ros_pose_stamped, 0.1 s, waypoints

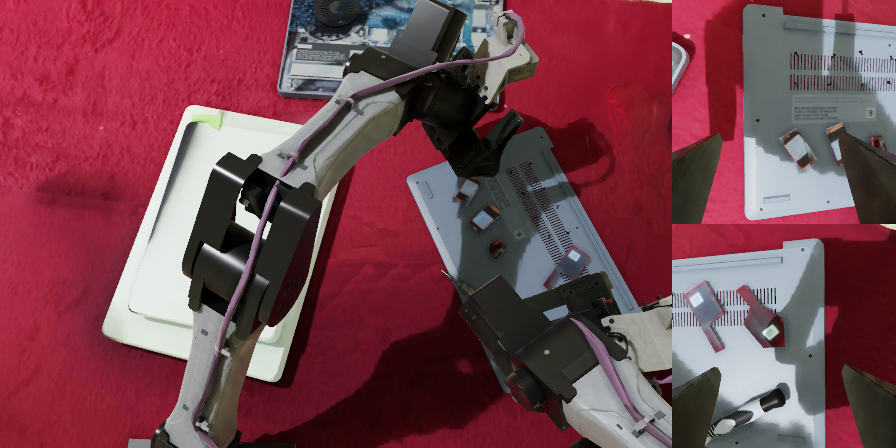R 165 -223 69, 42 -59 -69, -90 -38 -22, 87. L 420 -114 70, 11 -70 -70, -90 -38 24, 87. Camera 2 2 881, 35 8 -93, 3 -100 -7
right_pose: {position: {x: 0.1647, y: -0.2229, z: 0.0693}, orientation: {x: 0.742, y: -0.541, z: 0.374, w: 0.127}}
right_gripper: {position: 0.0870}
left_pose: {position: {x: 0.4197, y: -0.1140, z: 0.0698}, orientation: {x: 0.792, y: -0.473, z: 0.247, w: 0.297}}
left_gripper: {position: 0.0870}

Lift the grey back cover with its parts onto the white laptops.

right_pose: {position: {x: 0.1690, y: -0.2213, z: 0.0367}, orientation: {x: 0.746, y: -0.537, z: 0.374, w: 0.124}}
left_pose: {position: {x: 0.4031, y: -0.1183, z: 0.0281}, orientation: {x: 0.790, y: -0.474, z: 0.249, w: 0.300}}
